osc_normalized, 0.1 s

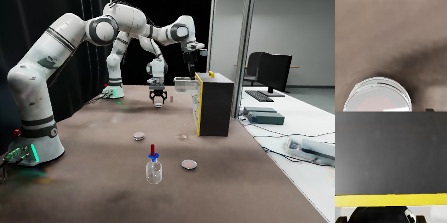R 670 -97 278, 19 0 -98, -2 -100 0, 61. L 429 254 29, 0 -1 -100, -100 4 0, 81. Camera 557 -1227 462, -3 95 -32, 100 4 1

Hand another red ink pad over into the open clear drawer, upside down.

[0.001, 0.002, -0.002, 0.000, -0.004, -0.001, 0.40, 0.001, -0.002, -0.011, 0.000, 0.000, 0.000, -0.82]
